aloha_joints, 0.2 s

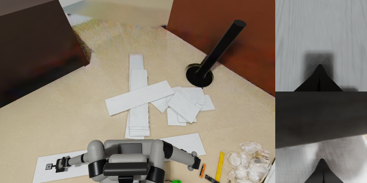R joints 9 74 -50 -77 2 -50 -21, 130 -263 24, 15 77 -62, 98 -18 1, 0. L joints 1 7 100 -64 -2 28 -6, -3 660 22, -6 67 -74, 99 10 1, 0. Camera 34 -36 1331, 49 -3 -87, -2 -100 2
[0.023, 0.124, 1.751, -1.111, -0.036, 0.492, -0.105, 0.00, 0.158, 1.284, -0.870, -1.336, 0.037, -0.879, -0.360, 0.00]

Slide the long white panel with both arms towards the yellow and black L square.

[0.027, 0.131, 1.745, -1.083, -0.027, 0.474, -0.100, 0.00, 0.170, 1.266, -0.861, -1.315, 0.033, -0.886, -0.364, 0.00]
